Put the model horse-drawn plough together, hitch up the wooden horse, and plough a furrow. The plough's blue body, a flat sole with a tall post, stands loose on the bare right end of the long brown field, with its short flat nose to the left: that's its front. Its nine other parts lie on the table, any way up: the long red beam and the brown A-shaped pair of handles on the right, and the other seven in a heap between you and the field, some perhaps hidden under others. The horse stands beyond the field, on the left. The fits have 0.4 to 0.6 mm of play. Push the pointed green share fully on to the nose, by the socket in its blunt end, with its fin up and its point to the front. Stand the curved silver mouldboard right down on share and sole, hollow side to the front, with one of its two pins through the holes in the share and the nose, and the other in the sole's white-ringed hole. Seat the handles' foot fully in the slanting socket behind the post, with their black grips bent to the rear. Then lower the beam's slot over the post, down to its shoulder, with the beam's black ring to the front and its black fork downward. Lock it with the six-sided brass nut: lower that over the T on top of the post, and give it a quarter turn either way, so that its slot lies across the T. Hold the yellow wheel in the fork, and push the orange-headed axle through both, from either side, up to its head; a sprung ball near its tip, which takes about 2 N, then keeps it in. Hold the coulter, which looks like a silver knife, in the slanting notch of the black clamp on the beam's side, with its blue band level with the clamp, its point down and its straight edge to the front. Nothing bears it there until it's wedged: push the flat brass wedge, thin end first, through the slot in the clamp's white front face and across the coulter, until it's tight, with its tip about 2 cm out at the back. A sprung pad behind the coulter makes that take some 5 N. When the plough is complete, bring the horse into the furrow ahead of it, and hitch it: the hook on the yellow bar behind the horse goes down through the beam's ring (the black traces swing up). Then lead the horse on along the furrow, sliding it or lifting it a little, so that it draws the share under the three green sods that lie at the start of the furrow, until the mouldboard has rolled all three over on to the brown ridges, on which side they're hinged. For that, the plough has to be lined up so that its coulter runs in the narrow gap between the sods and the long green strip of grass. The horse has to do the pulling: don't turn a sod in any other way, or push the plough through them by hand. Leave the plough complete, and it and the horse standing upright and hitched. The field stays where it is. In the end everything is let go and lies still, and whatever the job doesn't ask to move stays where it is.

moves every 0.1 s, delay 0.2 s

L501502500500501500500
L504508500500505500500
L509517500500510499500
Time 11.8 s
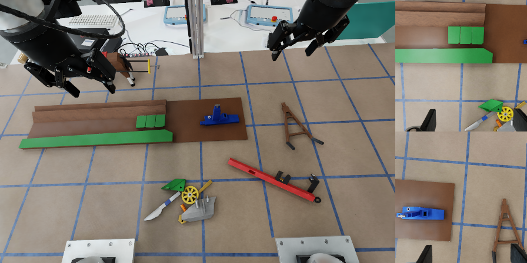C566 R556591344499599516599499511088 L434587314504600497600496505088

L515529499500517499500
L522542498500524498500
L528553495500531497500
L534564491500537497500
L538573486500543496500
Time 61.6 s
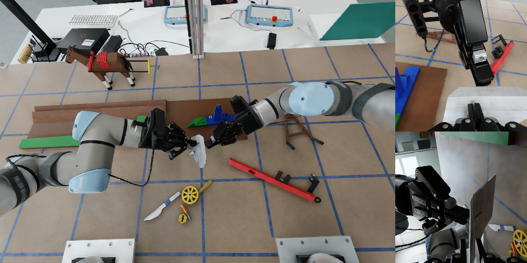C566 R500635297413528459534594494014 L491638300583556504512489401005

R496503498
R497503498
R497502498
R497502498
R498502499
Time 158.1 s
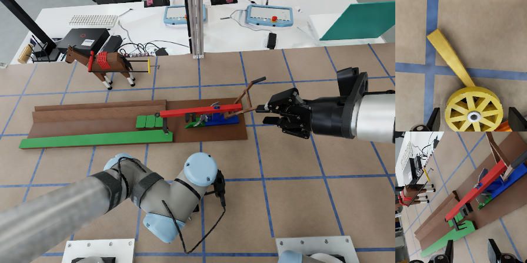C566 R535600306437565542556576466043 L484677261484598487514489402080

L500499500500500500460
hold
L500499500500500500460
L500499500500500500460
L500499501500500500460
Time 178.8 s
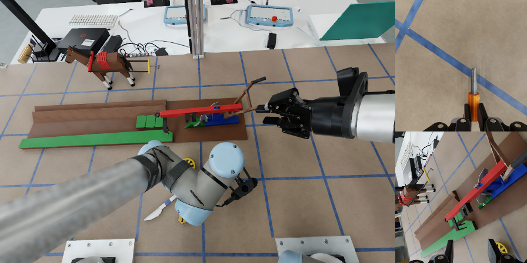C566 R535600306437565542556576466043 L521672283513599509418516444013

L499506499
L499506500
L499506500
L499505500
L499505499
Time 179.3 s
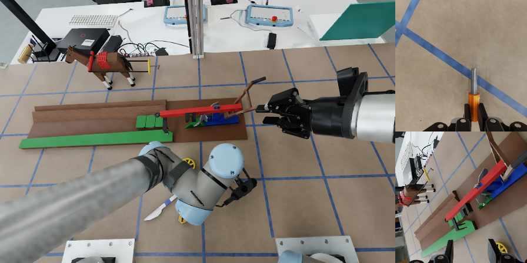C566 R535600306437565542556576466043 L521674283513599509418516444013

L499504499
L499504499
L499505499
L499504499
L499504499
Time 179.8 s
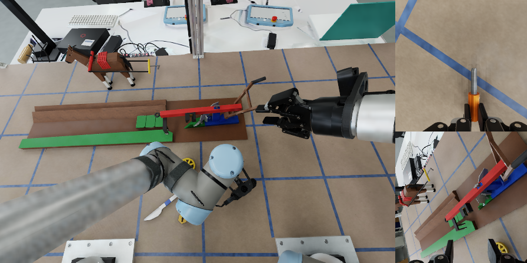C566 R535600306437565542556576466043 L522675283513599509418516444013

L499504500
L499504500
L499503500
L499502499
L499501499
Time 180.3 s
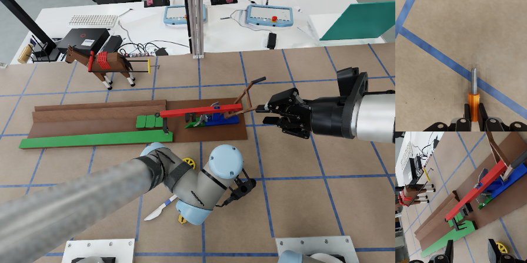C566 R535600306437565542556576466043 L522676283513599509418516444013

hold
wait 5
L500500501500500500514
L500500501500500500514
L500500501500500500514
L500500501500500500514
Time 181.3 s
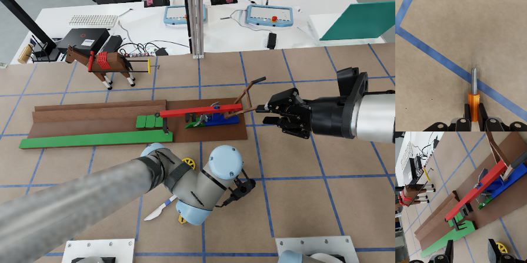C566 R535600306437565542556576466043 L521677283513599509418516444013

L500500500500500500508
hold
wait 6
L492480505
L484461509
L471447522
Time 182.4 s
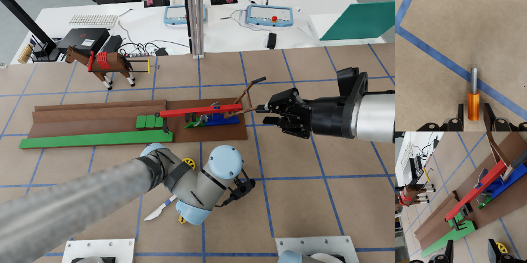C566 R535600306437565542556576466043 L521677283513599509418516444027

L460439532
L452437541
L460452534
L458452536
L456452538
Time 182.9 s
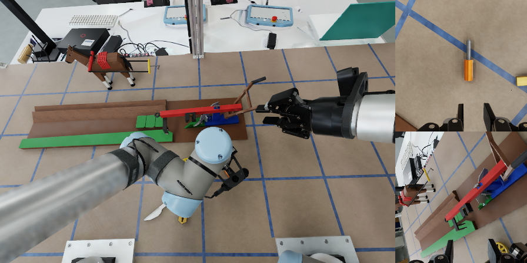C566 R535600306437565542556576466043 L512663289513599509418516444027

L451447543
L447443547
L458455537
L457454538
L469467527
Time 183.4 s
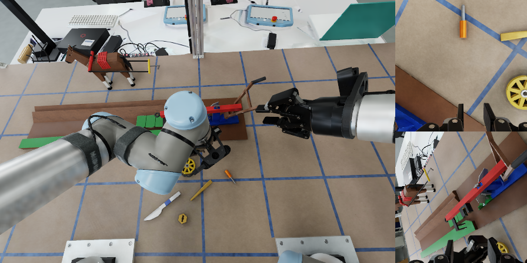C566 R535600306437565542556576466043 L499648301513599509418516444027

L478476519
L487486511
L493492506
L497496503
L498497501
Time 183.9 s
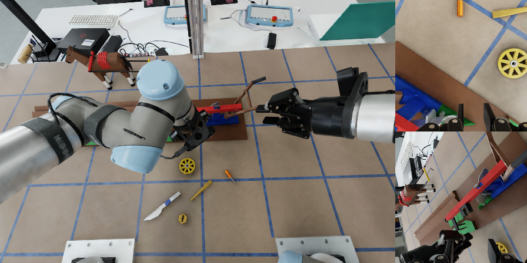C566 R535600306437565542556576466043 L490639309513599509418516444027

L499498501
hold
hold
hold
L481504520
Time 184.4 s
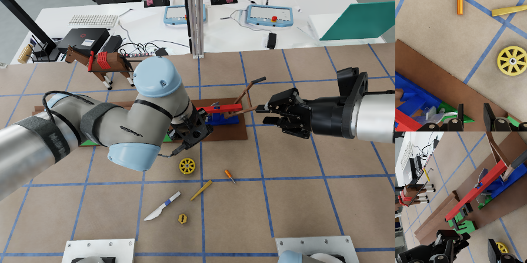C566 R535600306437565542556576466043 L489638310513599509418516444027

L442509555
L420513572
L428512563
L447509544
L469506525
L485504512
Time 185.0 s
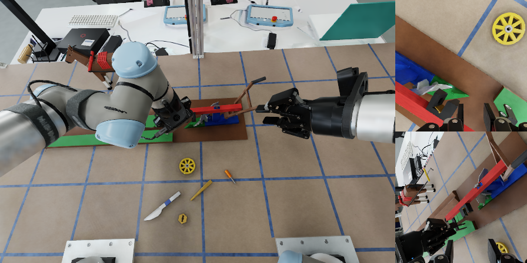C566 R535600306437565542556576466043 L475640323513599510418516444027

L494503505
hold
L505500496
L507499495
L507499495
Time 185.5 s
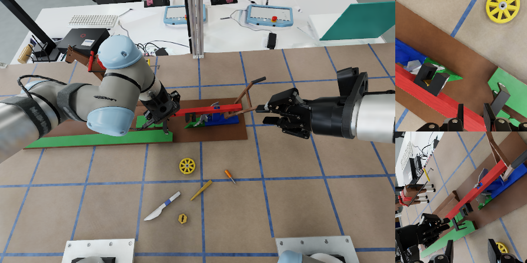C566 R535600306437565542556576466043 L468641329513599509418516444027

L506499495
L503499497
L501499498
hold
hold
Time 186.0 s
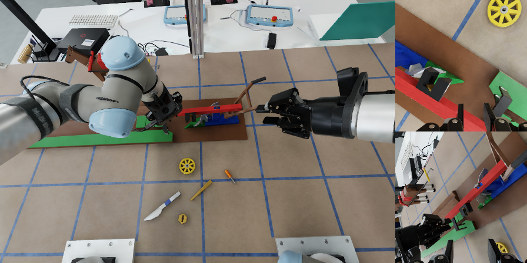C566 R535600306437565542556576466043 L469641328513599509418516444027

L498500501
L498500501
L498500501
L499500501
R498502499499499500500 L499500501
R491509496496498499500
R479519491492496497500
R466531485488493495500
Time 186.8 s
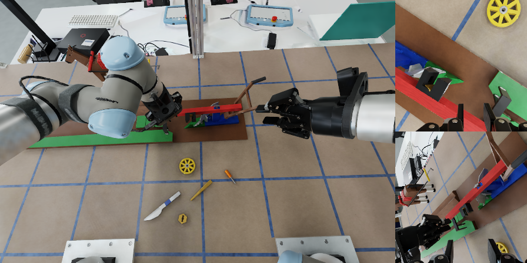C566 R535601306437565542556576466043 L469641328513599509418516444027

R452544477484491492500
R440557468480489488500
R430568458478487484500
R422577447477486480500
R418584436478484476500
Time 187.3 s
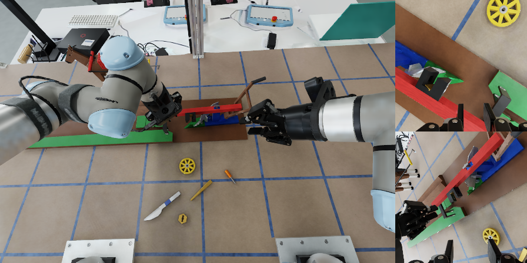C566 R524611301439574528563567460043 L469641328513599509418516444027

R437566447484488481500
R437568440487487478500
R439571433490487476500
R437577423492485473500
R451561437495488478500
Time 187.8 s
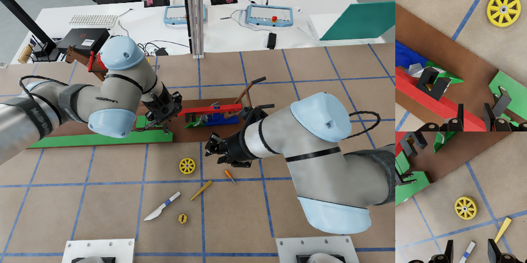C566 R502633285454589503580543459043 L469641328513599509418516444027

R453562431498488477500
R457561429501488477500
R459562424503487476500
R463560424505487477500
R469554429506488480500
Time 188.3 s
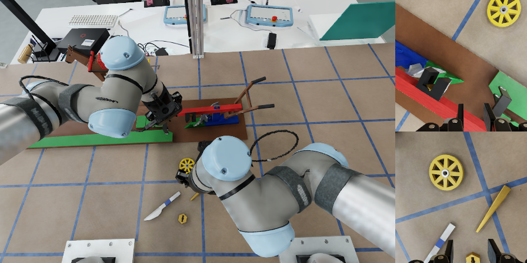C566 R487653264478597494593519469043 L469641328513599509418516444027

R476545440507490484500
R483533455506492488500
R489521470504495493500
R493512483503497496500
R496506491
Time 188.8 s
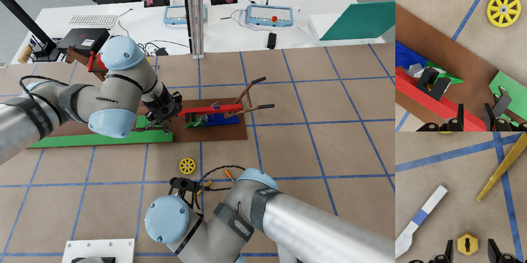C566 R478667245497600497598503480043 L469641328513599509418516444027

R498503496
R499501498
hold
hold
hold
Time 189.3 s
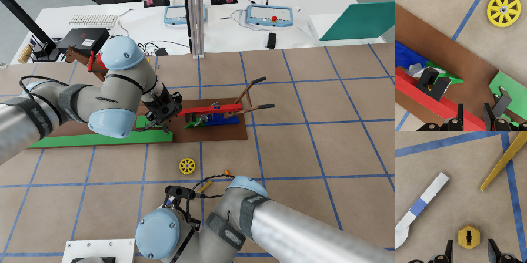C566 R477670241500600500598500482043 L469641328513599509418516444027

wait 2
R500503500
R500506500
R500508500
R501509500
R501510499
R501509499
R501509500
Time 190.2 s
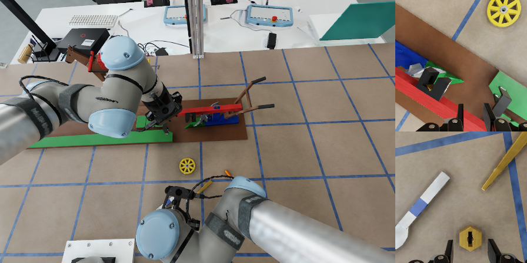C566 R476671241500600500598500482043 L469641328513599509418516444027

R501508500
R501507500
R501507500
R501506499
R501506499
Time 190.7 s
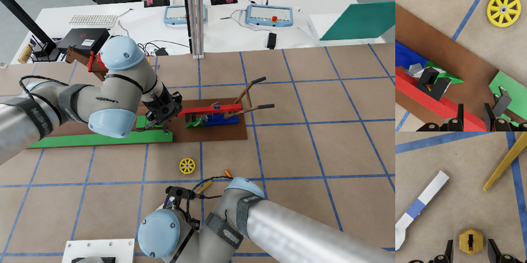C566 R476674241500600500598500482043 L469641328513599509418516444027

R501505499
R501505500
R501505500
R501505500
R501505500
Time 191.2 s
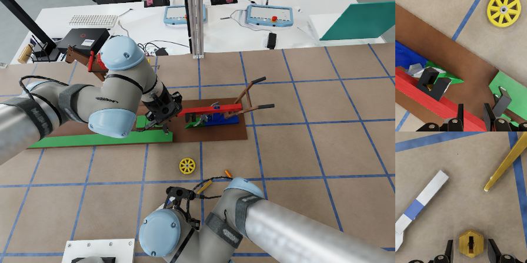C566 R476676241500600500598500482043 L469641328513599509418516444027

R502505499
R502505499
R502505499
R501504500
R501503500
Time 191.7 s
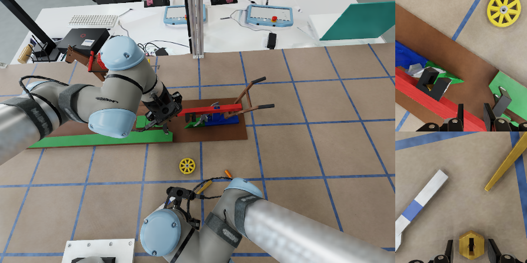C566 R476677241500600500598500482043 L469641328513599509418516444027

R501502500
hold
hold
hold
R501501500500501500460
R501501500500501500460
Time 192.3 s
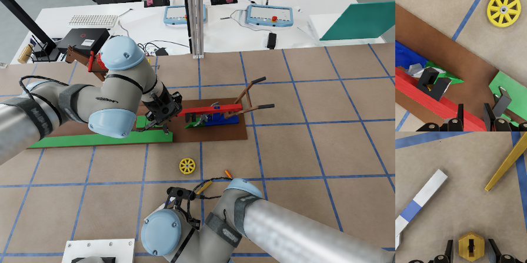C566 R477678241500600500598500482043 L469641328513599509418516444027

R500500500500501500460
hold
R500500500500500500469
R500500500500500500470
R500500500500500500470
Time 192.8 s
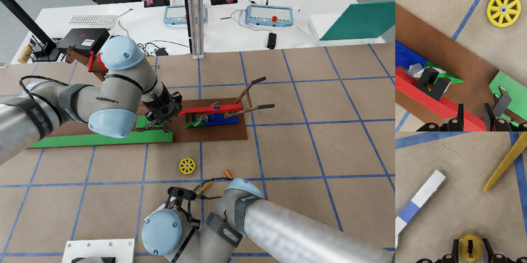C566 R477678241500600500598500481030 L469641328513599509418516444027

R500500500500500500470
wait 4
R500483500
R500466500
R515450501
R528439502
R546437502
R560439501
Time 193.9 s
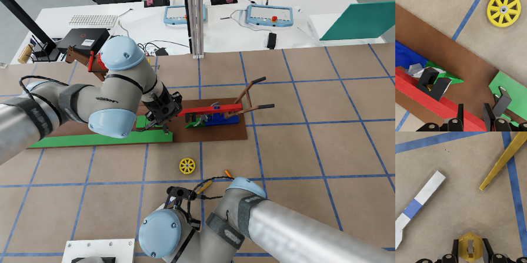C566 R478672241501600500598499481030 L469641328513599509418516444027

R568442501
R573444501
R556458501
R557459500
R559458500
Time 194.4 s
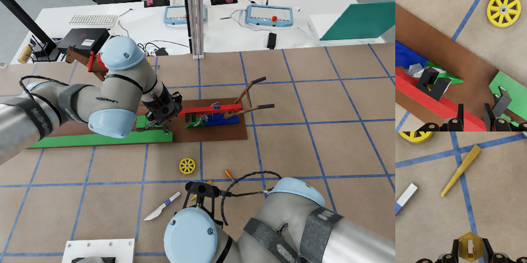C566 R495654242501600500598499481030 L469641328513599509418516444027

R547467500
R534476500
R520486500
R510493500
R504497500
